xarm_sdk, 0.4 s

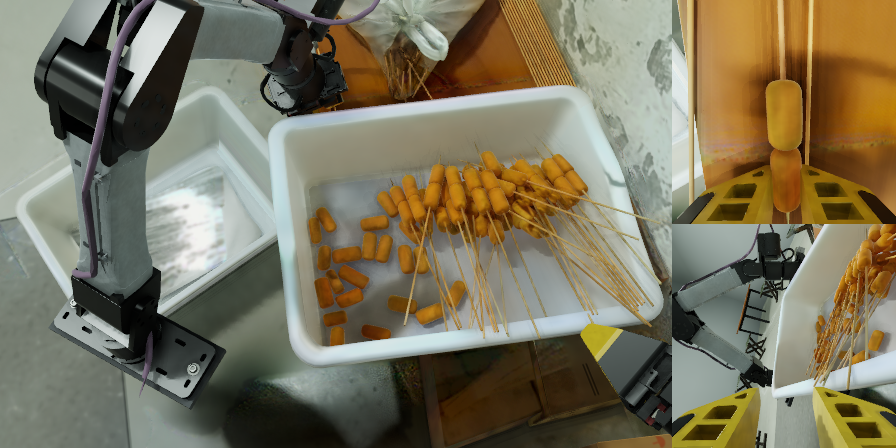R 185 -153 198, 31 93 -17, 31 -27 -91, 32. L 419 273 15, 35 -8 -93, 64 -71 30, 14. Camera -78 -16 802, 38 21 -90, 47 -88 0
right.set_servo_cartesian([184.6, -152.7, 197.9, -100.8, -22.1, -14.3])
right.set_gripper_position(287)
left.set_servo_cartesian([418.6, 273.2, 14.6, 162.2, -11.0, 45.7])
left.set_gripper_position(125)

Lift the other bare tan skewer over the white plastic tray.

right.set_servo_cartesian([200.3, -128.6, 192.6, -100.8, -22.2, -14.3])
right.set_gripper_position(289)
left.set_servo_cartesian([419.0, 273.2, 14.6, 162.2, -11.0, 45.7])
left.set_gripper_position(260)
